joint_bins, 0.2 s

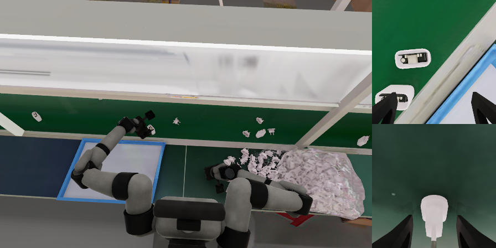R joints -23 66 -65 -129 -104 -31 -43, 306 -116 20, 36 13 -93, -34 94 0, 41. L joints -36 59 -41 -99 28 45 -37, 494 266 113, 27 -30 -91, -76 -65 -1, 71. Camera -83 1 1221, 49 3 -87, 6 -100 0

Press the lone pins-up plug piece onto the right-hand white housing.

128 128 128 128 128 128 128 114 130 120 132 139 127 127 129 199
